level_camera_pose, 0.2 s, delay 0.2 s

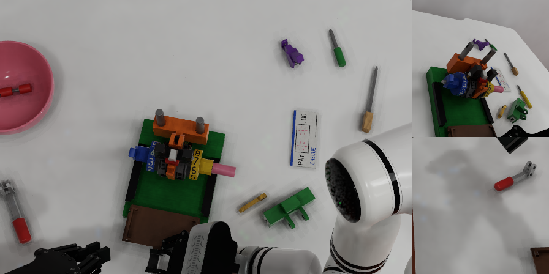R -70 989 124, -70 70 14, 20 0 98, 22. L -136 864 119, 73 53 43, 68 -60 -42, 15. Camera 1035, 0 95 30, 100 0 0
R483747281430570514520500598022 L466716280573553543568440458015

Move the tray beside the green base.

R482749282430571514520500598000 L466716280573553543568440458014
